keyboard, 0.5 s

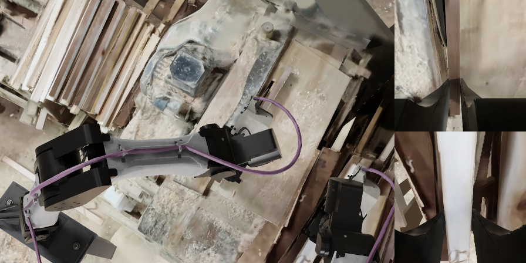R 261 1021 98, 22 92 32, 83 -1 -55, 32. L 69 1026 240, 20 92 34, 84 1 -54, 12. Camera 1392, 0 96 29, 100 0 0

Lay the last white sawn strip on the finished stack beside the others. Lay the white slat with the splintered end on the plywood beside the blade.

R> r25 w6 i5 x32 L> a16 r61 w18 i2 q1 l4 x12
